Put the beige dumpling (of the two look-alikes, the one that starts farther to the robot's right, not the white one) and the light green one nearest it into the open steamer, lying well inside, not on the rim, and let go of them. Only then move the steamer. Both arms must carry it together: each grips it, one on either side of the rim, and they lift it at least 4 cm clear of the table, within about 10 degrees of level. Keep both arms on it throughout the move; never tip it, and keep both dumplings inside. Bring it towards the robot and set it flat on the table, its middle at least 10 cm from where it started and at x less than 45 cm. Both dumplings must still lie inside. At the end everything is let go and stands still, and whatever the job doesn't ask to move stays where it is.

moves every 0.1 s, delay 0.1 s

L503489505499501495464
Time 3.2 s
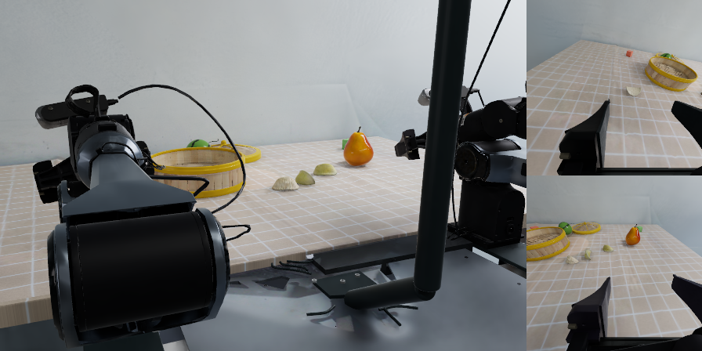C515 R578546482469540586593495535100 L436546422464541584588484545100

L506478509498501490464
L512459520496501481479
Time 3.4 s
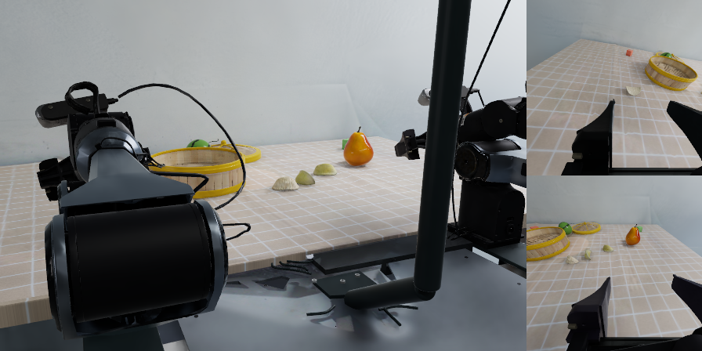C515 R578546482469540586593495535100 L437545422465542583588483545076

L517447529494501474500
L521446540492502470500
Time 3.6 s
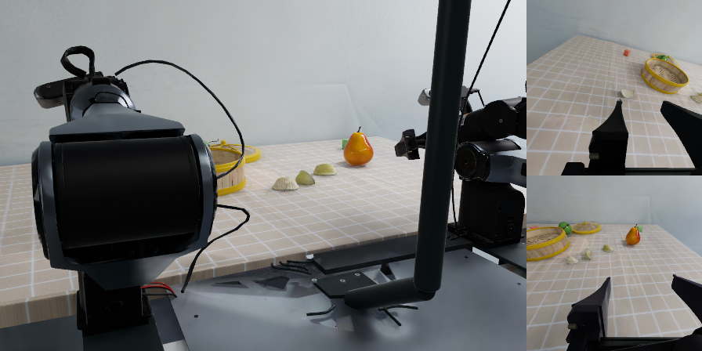C515 R578546482469540586593495535100 L438537426470548583586476545064

L517465530493500479500
L518469534492498479500
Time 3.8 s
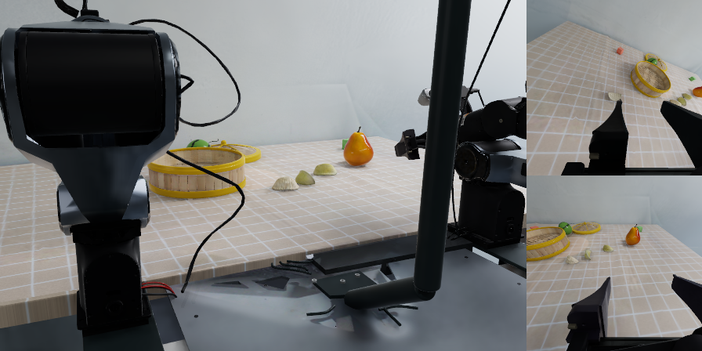C515 R578546482469540586593495535100 L443526433483556581581461543064

L519472544488496479500
L524468556486495478500
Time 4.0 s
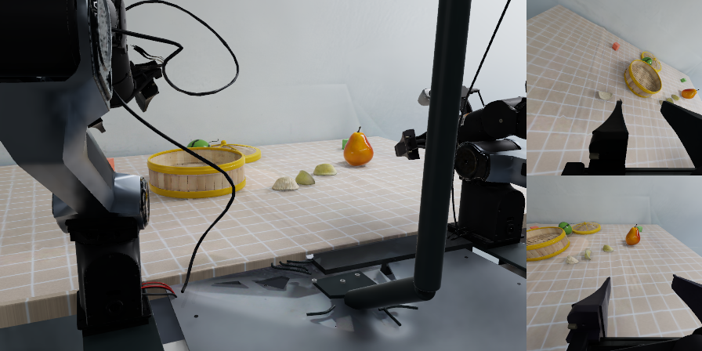C515 R578546482469540586593495535100 L445523438487560579577457546064

L531476562486495478500
L535484563485495479500
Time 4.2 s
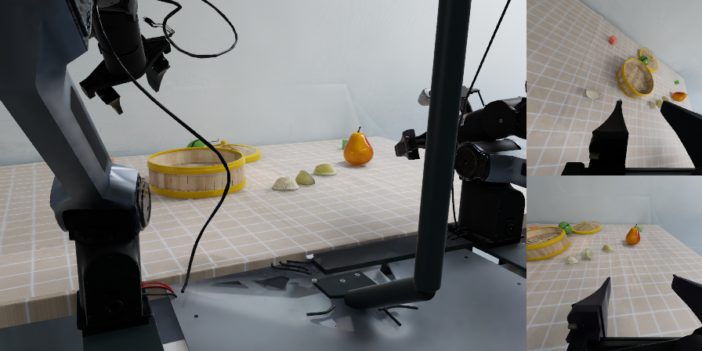C515 R578546482469540586593495535100 L449517448493567574571451551064

L540495562484494482500
L544502560484494483500
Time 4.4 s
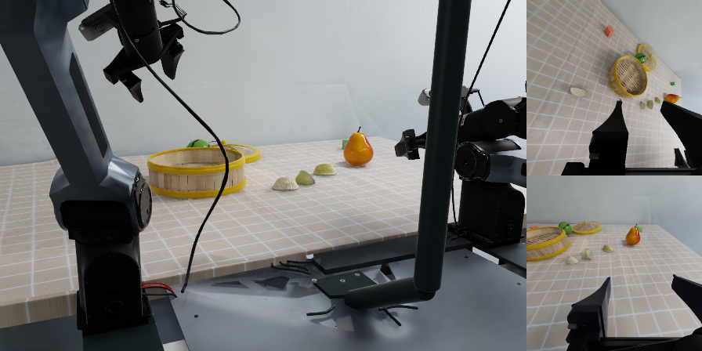C515 R578546482469540586593495535100 L454515459499574568564448557064

L549512555484493485500
L552517552484493487500
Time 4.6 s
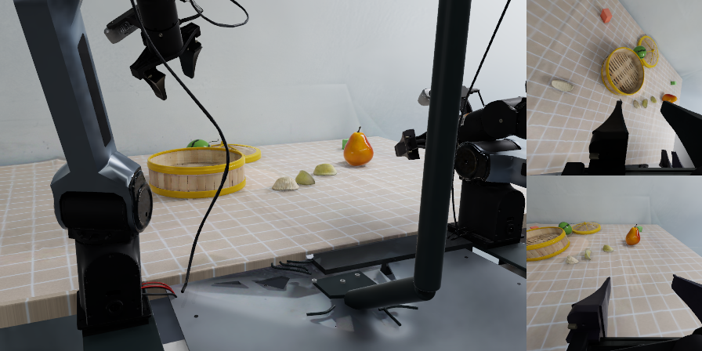C515 R578546482469540586593495535100 L462515470504579561557448564064

L555524546484493489500
L556528542485492490500
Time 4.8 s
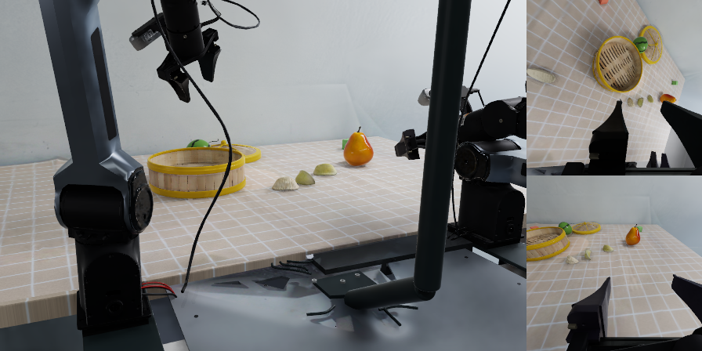C515 R578546482469540586593495535100 L473519481508585552551451571064

L558534535485492492500
L558537531485492493500
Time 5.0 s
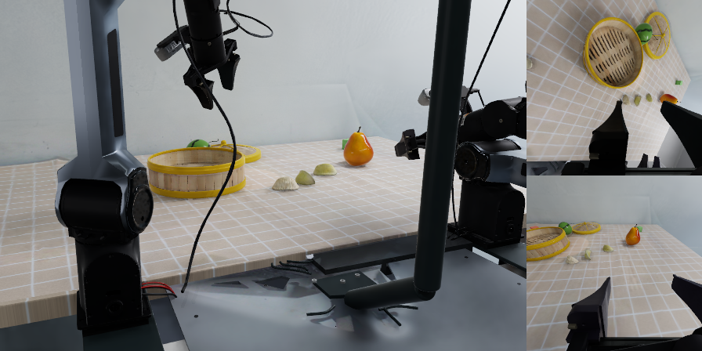C515 R578546482469540586593495535100 L480523486510587548547454575064

L559542524485492494500
L558545518486492496500
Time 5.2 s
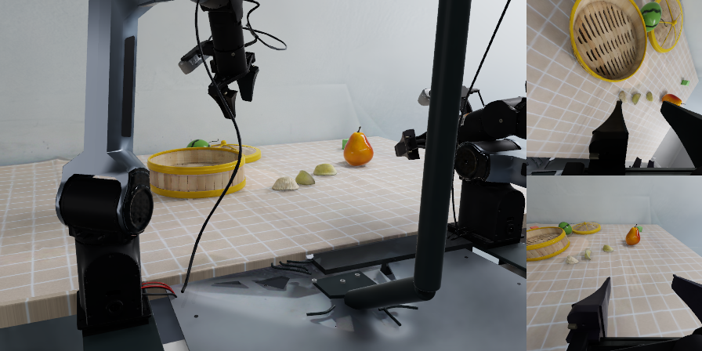C515 R578546482469540586593495535100 L492532493511591539541460582064

L555548512486492497500
L551549508487492498500
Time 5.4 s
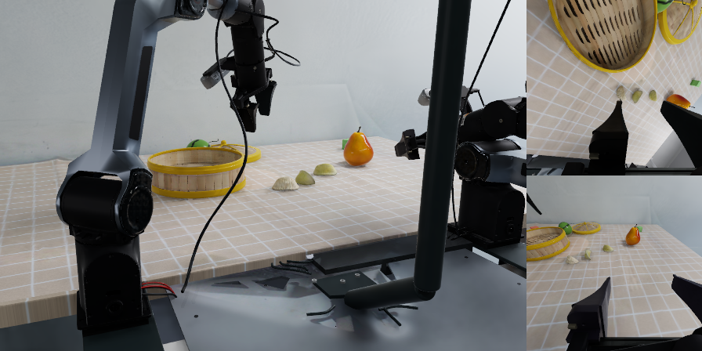C515 R578546482469540586593495535100 L499538496511593535538464585064

L533543504488495500500
L518535500490497501500
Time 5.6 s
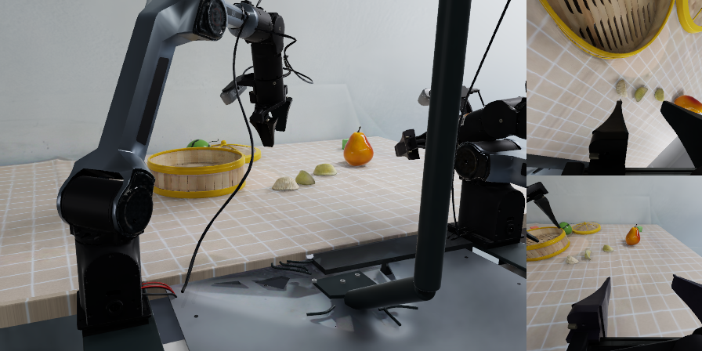C515 R578546482469540586593495535100 L508548498511596528533470589064

L506520498493498501500
L502508498496499501500
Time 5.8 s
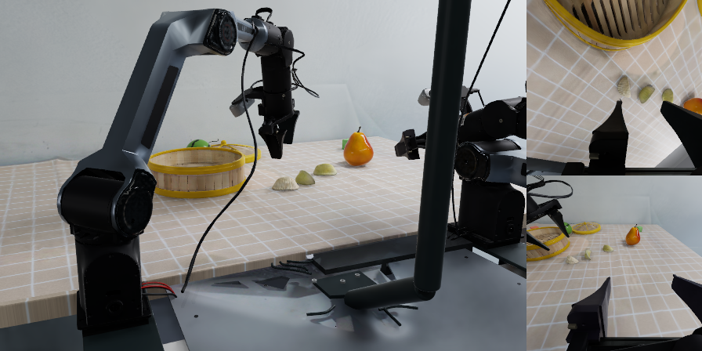C515 R578546482469540586593495535100 L510553498509597524534474590064

L501502497
L501500497
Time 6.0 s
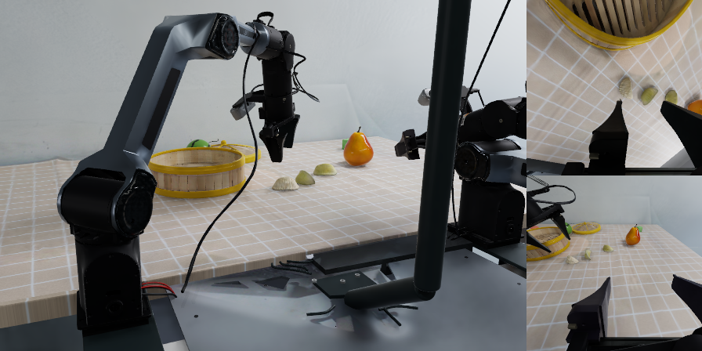C515 R578546482469540586593495535100 L510553498509597524533474591064

L501501497
L501501497
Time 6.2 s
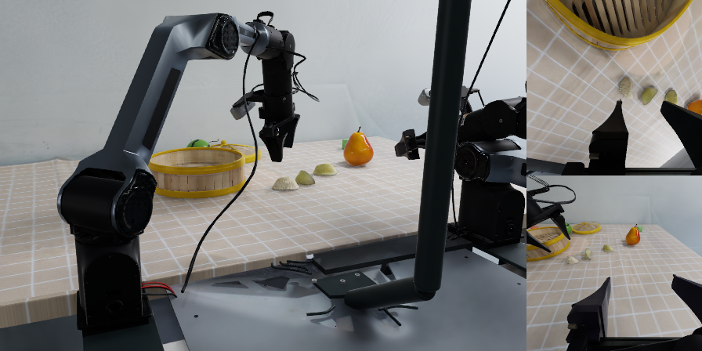C515 R578546482469540586593495535100 L510553498509597524533475591064

L501501498
L501500499
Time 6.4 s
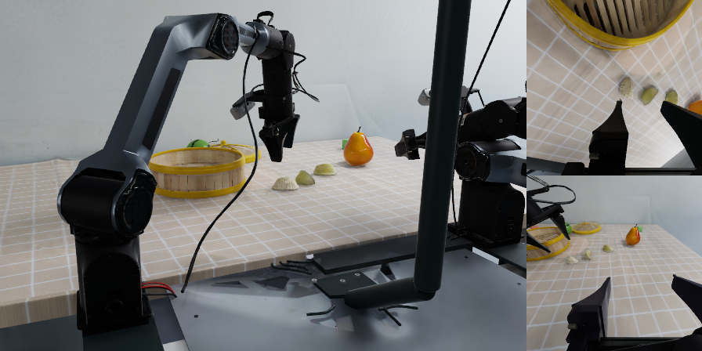C515 R578546482469540586593495535100 L510553498509597523533475591064

L502500499
hold
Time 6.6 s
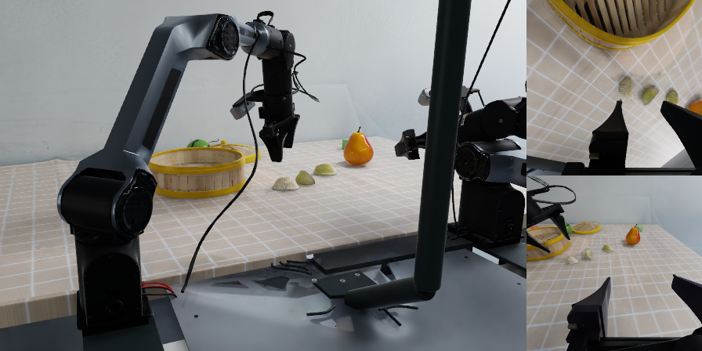C515 R578546482469540586593495535100 L510553498509597523533476591064

hold
hold
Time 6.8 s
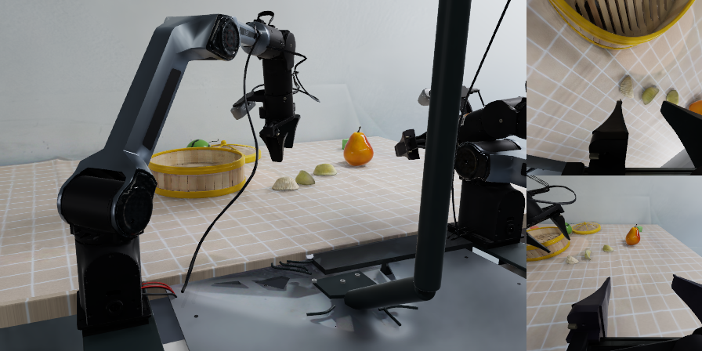C515 R578546482469540586593495535100 L510553498509597523533476591064

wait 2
L501514501497494497500
L502527503493488495500
L502537504491486495500
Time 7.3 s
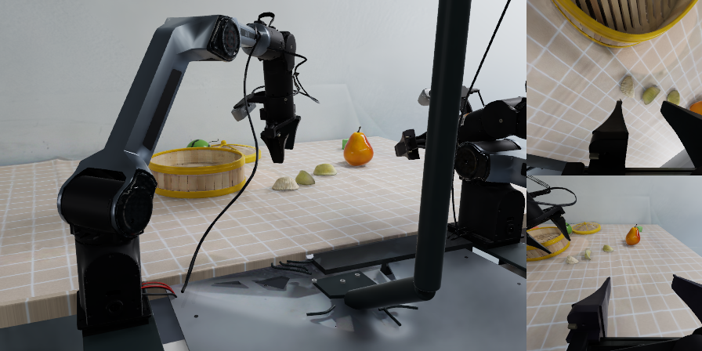C515 R578546482469540586593495535100 L511555497510597521530477593064

L501540505491487495500
L499534506495492497500
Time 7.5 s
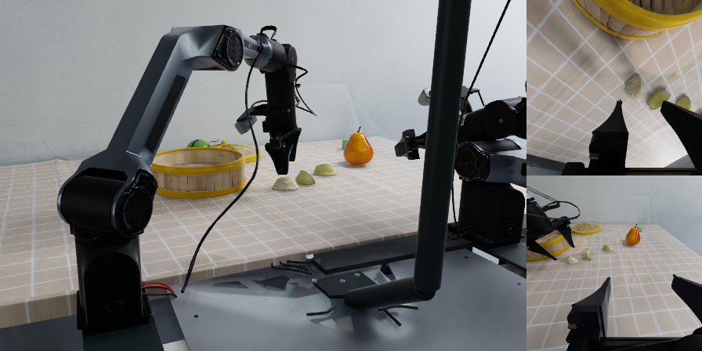C515 R578546482469540586593495535100 L512562497511598516523482596064

L499529506499496498500
L499516506501498499460
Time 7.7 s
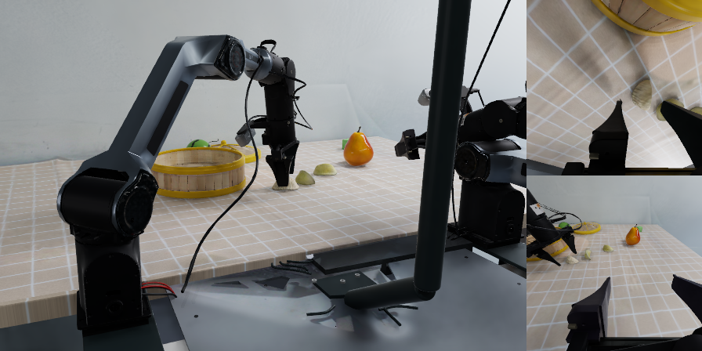C515 R578546482469540586593495535100 L512568497511599512519486597064

L498508505502499499460
L498504503501499499460
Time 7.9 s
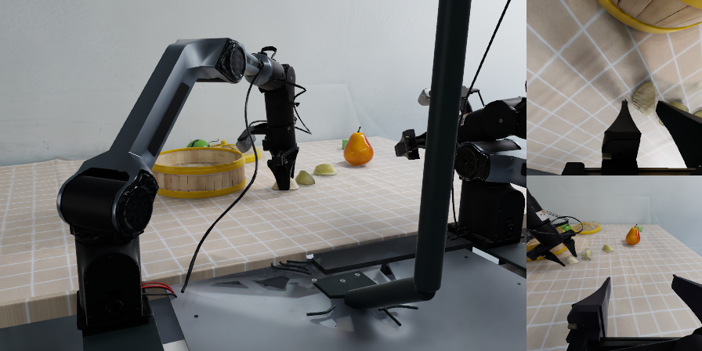C515 R578546482469540586593495535100 L512570498512598513518485597039

L497503501500499500471
L497503500500499500475
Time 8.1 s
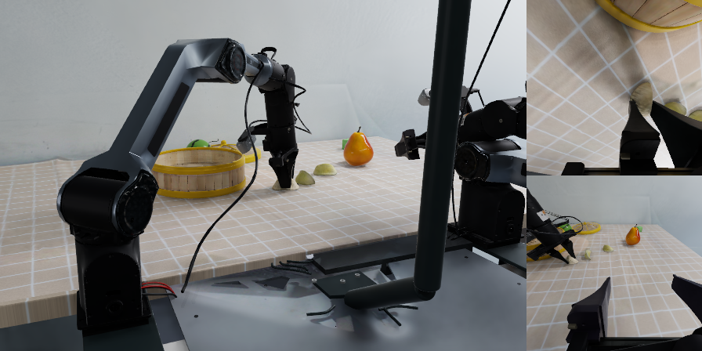C515 R578546482469540586593495535100 L512570499512598514518484597025

L496503500500499500476
L496503500500499500476
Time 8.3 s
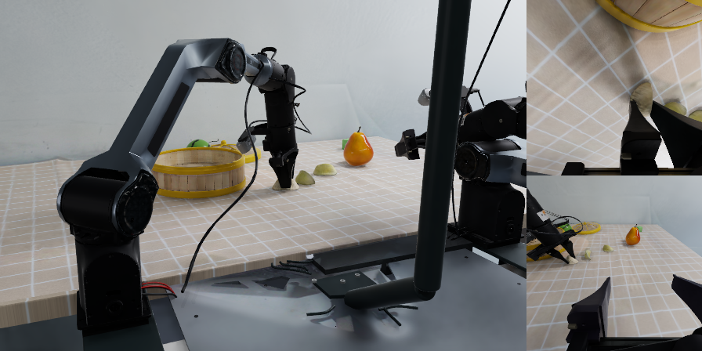C515 R578546482469540586593495535100 L512570499512598514518484597024

L497503500
L496489499
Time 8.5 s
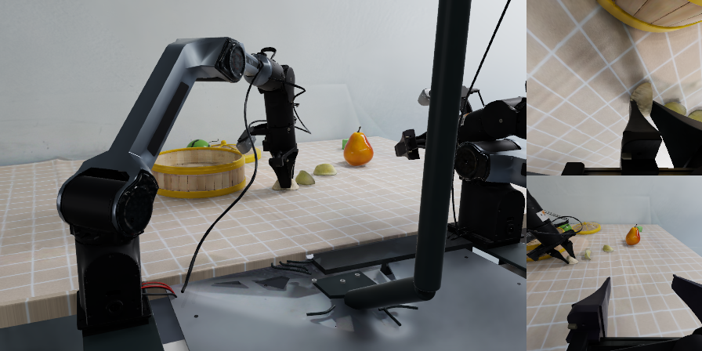C515 R578546482469540586593495535100 L512570499513598514517484597024

L494476498
L486454499504508500490
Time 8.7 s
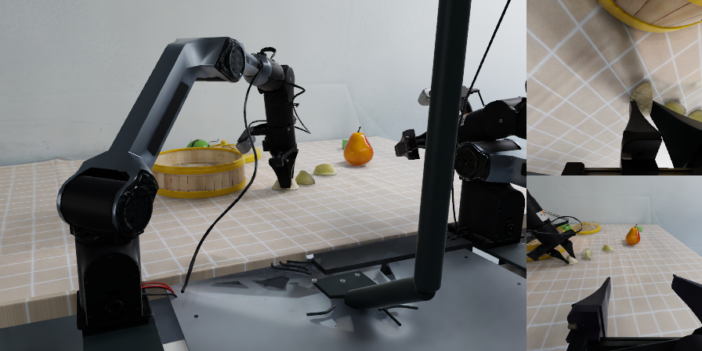C515 R578546482469540586593495535100 L512570498512598513517485597024

L481433502510516498490
L465430506513527500490
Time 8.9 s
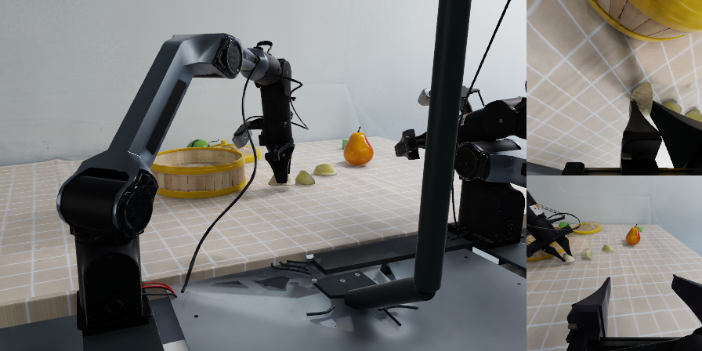C515 R578546482469540586593495535100 L509564498513598514520483597024

L450440507513533503490
L435465506510535508490
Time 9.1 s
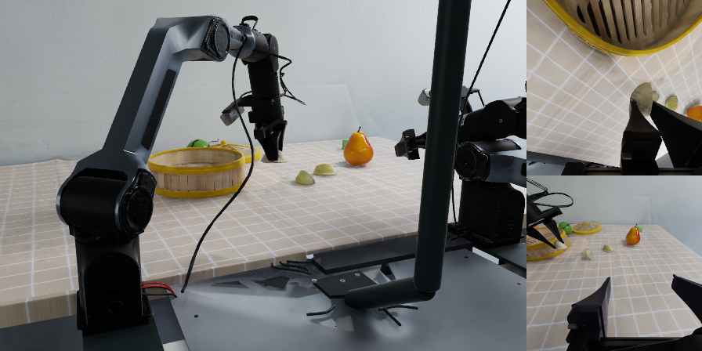C515 R578546482469540586593495535100 L501551500517596521537475589024

L427483505507535512490
L425492505506534514490
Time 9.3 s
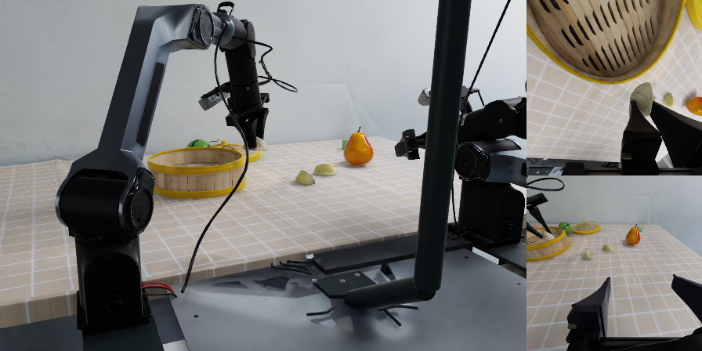C515 R578546482469540586593495535100 L492548501516596521550474582024

L424493505505534515490
L426492505506533515490
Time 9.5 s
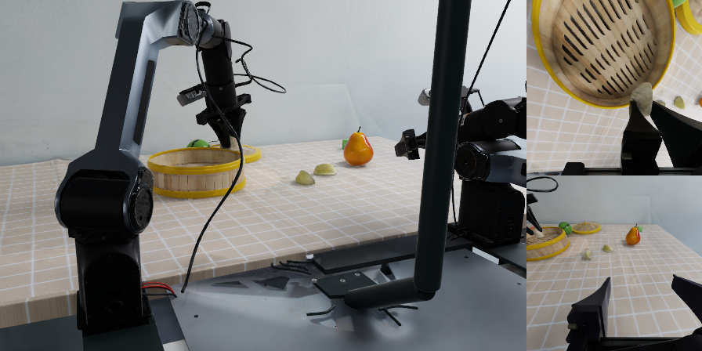C515 R578546482469540586593495535100 L479549502513597521566476572024

L427492505506533515490
L448501504503524511490
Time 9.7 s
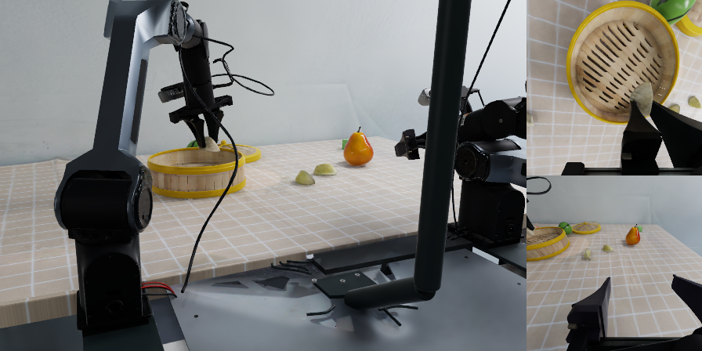C515 R578546482469540586593495535100 L466549502510598520579480559024

L469510504501516507490
L488508503500508504490
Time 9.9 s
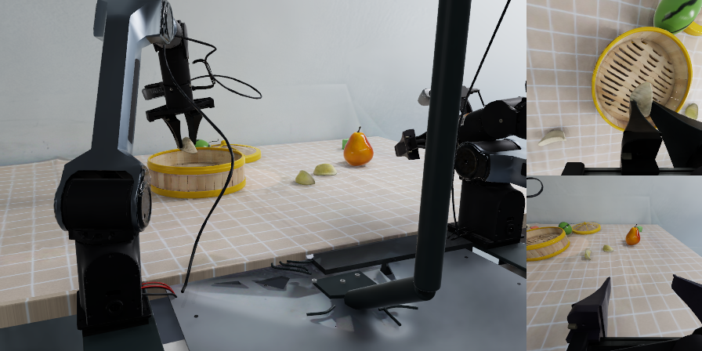C515 R578546482469540586593495535100 L455550502507598520587485547024

L498505503501505503490
L500500504502503502490
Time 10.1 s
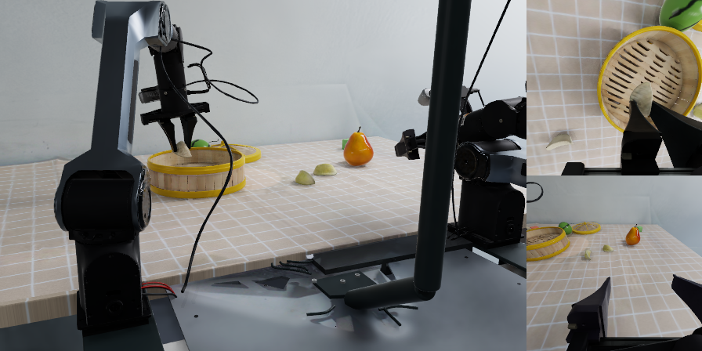C515 R578546482469540586593495535100 L455552502507598518588486546024

L500497505503502502490
L500495505503502502490
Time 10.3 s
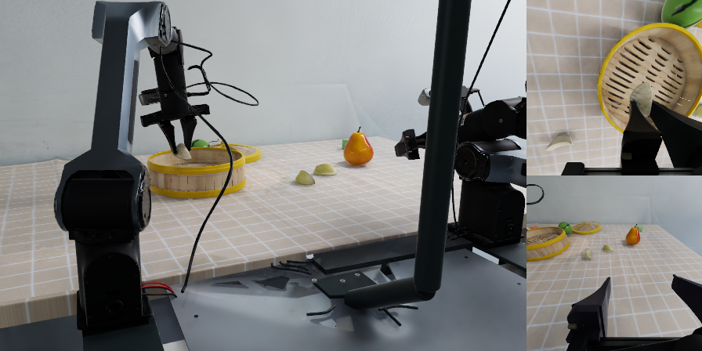C515 R578546482469540586593495535100 L455552502506598518588486546024

L500495505503502502490
L501495504502502501490
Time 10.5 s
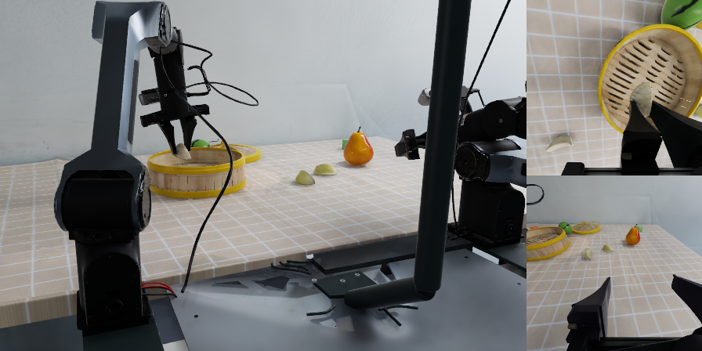C515 R578546482469540586593495535100 L455552502506598518588486545024

L501496503
L501496503
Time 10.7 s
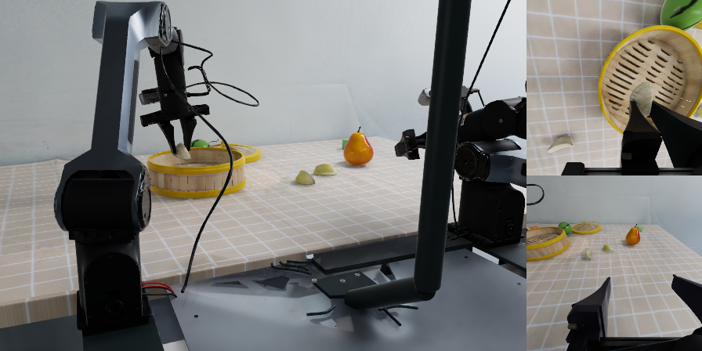C515 R578546482469540586593495535100 L455552502505598519589487544024

L501497502
L501498501
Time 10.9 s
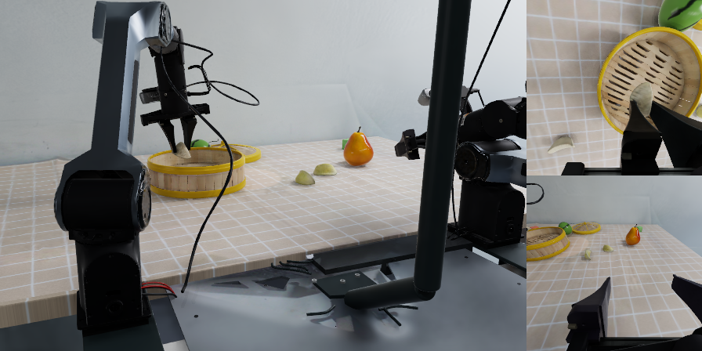C515 R578546482469540586593495535100 L455552503505598519589486544024

hold
hold
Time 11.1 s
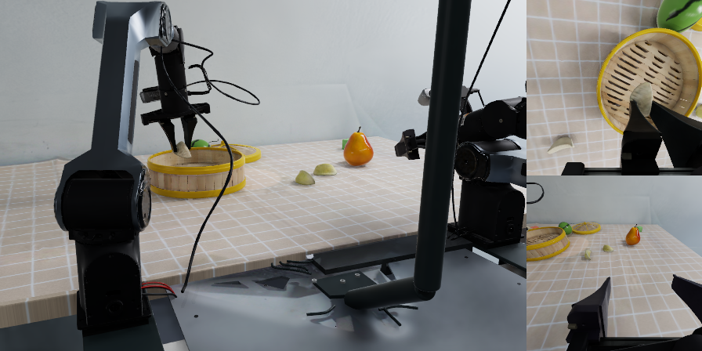C515 R578546482469540586593495535100 L455552503505598519589486544024

hold
R496489502494499499465 L500508500498500500490
R492478503488497497465 L500517500497500500490
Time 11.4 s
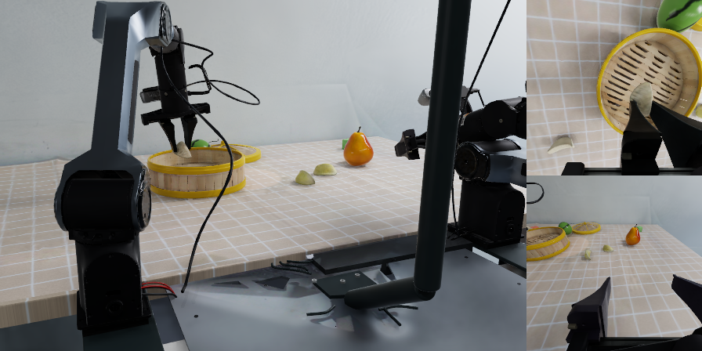C515 R578546482469542586593495536087 L455552503505598519589486544024

R480461512479495495478 L500523500496500500490
R470451521472493493495 L500528500495500500490
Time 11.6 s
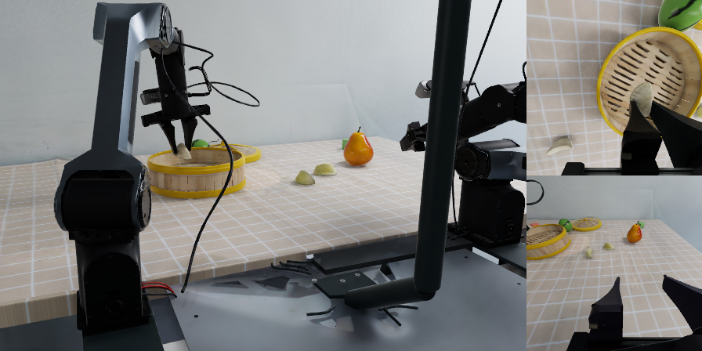C515 R576542482469549582593496538069 L455553503505598519589487544024

R458457532469493491500 L500526499496500500490
R451467539469494490500 L500524498
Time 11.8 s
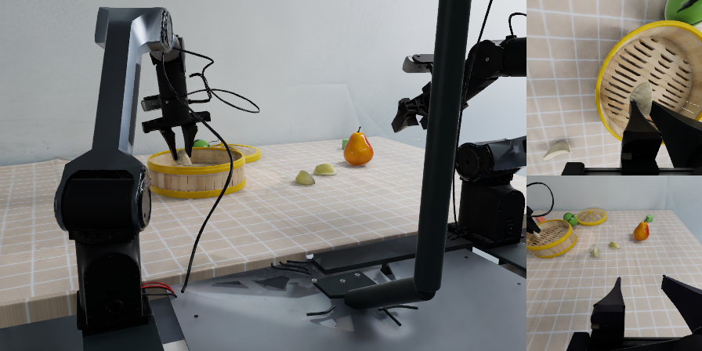C515 R570533486467563571590499543067 L455557503505598517589488544024

R447486542471494488500 L500517498499500500527
R444498542472494487500 L500512498499500500527
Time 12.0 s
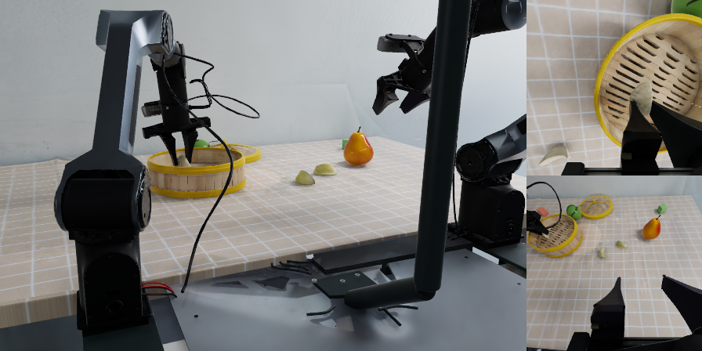C515 R560527495470579554588502547067 L455560504505599516589488544029

R441513537474495487500 L500507498498500500520
R440522533475495487500 L500503497
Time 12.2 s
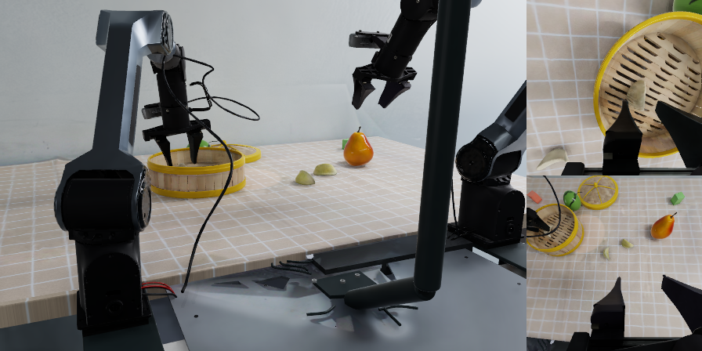C515 R550529502475589539587502550067 L455561504505598517589488544049

R442533527478496487500 L501491496499500500500
R443538523479496488500 L500478496
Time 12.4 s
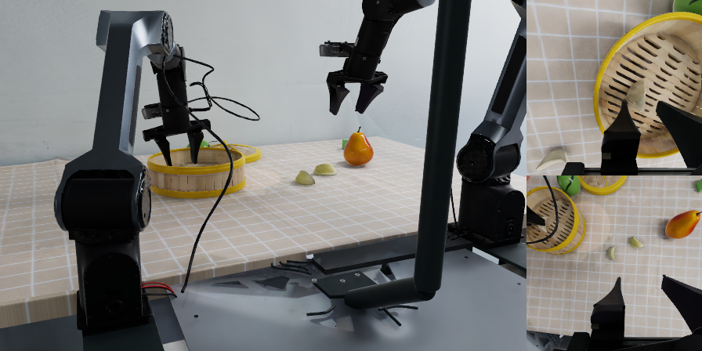C515 R539534508482595526585502552067 L455560504505598517589487544049

R450545517481496488500 L490464493503500501500
R456549512482496488500 L479452490507499503500
